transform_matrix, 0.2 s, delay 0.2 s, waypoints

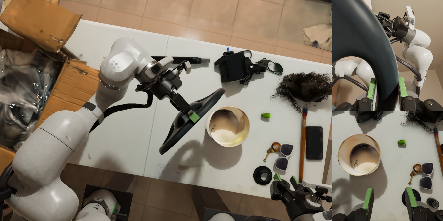R 355 -353 417, 51 1 -86, 2 -100 0, 50. L 493 -14 462, -57 -82 5, 3 4 100, 34. Camera 468 72 1194, 4 1 -100, 19 -98 0
right matrix: 0.860 0.022 0.510 0.355 0.020 -1.000 0.009 -0.353 0.510 0.002 -0.860 0.417; gripper: 0.050
left matrix: 0.821 0.028 -0.570 0.493 -0.571 0.040 -0.820 -0.014 0.000 0.999 0.049 0.462; gripper: 0.034

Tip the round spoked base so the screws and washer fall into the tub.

right matrix: 0.861 0.035 0.508 0.355 0.031 -0.999 0.017 -0.353 0.508 0.001 -0.861 0.417
left matrix: 0.821 -0.019 -0.570 0.491 -0.571 -0.027 -0.821 0.037 0.000 0.999 -0.033 0.447; gripper: 0.000
